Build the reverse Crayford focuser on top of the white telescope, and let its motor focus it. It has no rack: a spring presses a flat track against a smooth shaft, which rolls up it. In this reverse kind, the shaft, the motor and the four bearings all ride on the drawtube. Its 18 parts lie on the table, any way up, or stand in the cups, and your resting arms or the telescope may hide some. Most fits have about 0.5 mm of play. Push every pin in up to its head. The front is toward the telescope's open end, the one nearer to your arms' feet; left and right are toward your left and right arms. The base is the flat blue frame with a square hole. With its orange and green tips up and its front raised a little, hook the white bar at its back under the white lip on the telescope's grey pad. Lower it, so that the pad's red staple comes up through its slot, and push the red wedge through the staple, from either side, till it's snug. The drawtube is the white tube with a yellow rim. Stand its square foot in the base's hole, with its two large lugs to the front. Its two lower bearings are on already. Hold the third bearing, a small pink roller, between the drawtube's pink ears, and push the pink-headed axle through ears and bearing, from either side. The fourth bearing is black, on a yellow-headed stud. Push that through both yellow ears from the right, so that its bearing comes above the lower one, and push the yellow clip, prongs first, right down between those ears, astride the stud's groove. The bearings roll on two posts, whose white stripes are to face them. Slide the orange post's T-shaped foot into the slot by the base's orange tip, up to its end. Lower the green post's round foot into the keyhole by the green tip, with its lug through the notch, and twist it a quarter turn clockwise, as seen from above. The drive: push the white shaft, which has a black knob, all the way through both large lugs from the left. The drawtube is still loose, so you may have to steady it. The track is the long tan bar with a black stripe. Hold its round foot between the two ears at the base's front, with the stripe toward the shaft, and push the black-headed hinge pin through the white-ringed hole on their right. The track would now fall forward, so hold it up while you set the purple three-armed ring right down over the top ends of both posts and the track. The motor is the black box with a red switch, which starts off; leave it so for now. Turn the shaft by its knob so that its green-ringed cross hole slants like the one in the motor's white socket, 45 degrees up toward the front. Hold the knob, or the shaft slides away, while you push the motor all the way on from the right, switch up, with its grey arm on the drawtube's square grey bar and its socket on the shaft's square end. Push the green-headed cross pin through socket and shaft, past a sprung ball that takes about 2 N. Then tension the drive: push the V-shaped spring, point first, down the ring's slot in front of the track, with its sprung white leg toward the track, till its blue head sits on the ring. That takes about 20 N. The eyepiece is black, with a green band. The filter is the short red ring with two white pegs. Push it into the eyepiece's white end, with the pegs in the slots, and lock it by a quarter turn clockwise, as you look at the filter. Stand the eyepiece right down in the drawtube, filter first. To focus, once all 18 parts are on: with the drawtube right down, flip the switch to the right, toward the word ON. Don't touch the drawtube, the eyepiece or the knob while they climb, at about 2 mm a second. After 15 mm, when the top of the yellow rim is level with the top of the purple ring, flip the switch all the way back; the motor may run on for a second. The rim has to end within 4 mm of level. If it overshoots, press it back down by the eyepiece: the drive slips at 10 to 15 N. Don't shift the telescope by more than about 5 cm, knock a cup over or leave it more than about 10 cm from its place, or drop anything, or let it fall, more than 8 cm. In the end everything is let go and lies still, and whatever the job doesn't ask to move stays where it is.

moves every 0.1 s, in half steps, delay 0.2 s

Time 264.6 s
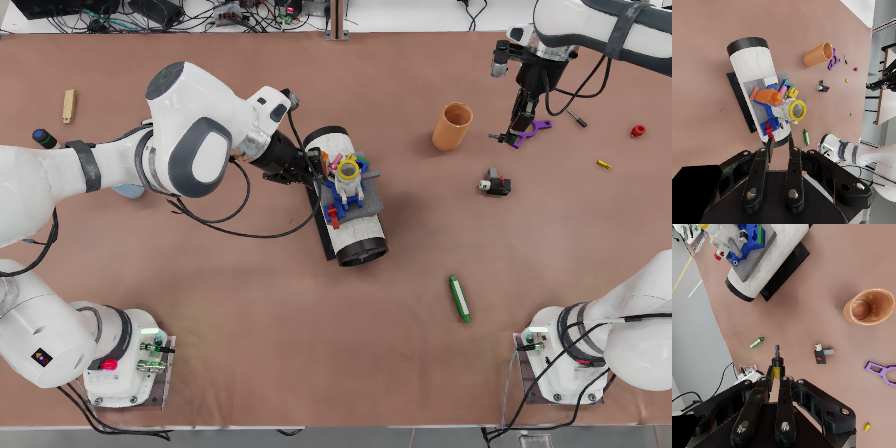C569 R591686372491590458532543585012e635590292 L491684346553585501585447501025e375588271

R420484500490510498490
R410486496488512499490
R426490501491510496490
R422494503491508496490
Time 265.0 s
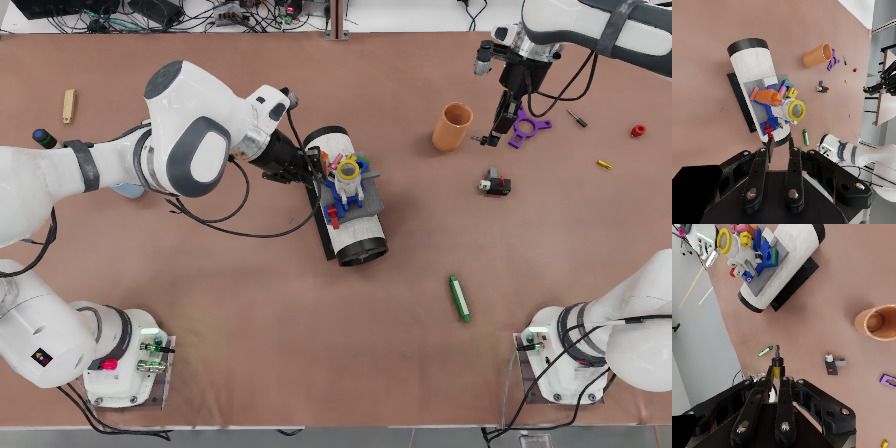C569 R581684369487589456532546583012e633590293 L491684346553585501585447502025e374588271

R417496501490510498490
R406494498488510499490
R424496502492508498490
R422500503492508498490
